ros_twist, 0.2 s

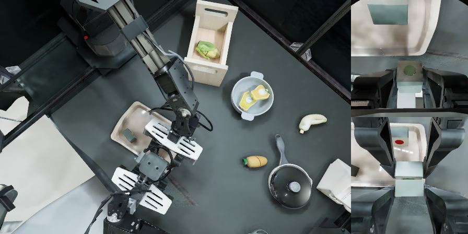R -168 39 65, 53 14 -84, 26 -97 0, 37. L -141 47 63, -53 -16 -83, 26 -96 2, 37. Camera -123 4 710, 15 17 -97, 73 -69 -1

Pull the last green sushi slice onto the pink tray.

right_twist: {linear: {x: 0.003, y: 0.001, z: 0.001}, angular: {x: 0.00, y: 0.00, z: 0.00}}
right_gripper: {position: 0.021}
left_twist: {linear: {x: 0.010, y: 0.006, z: -0.009}, angular: {x: -0.13, y: 0.44, z: 0.02}}
left_gripper: {position: 0.021}
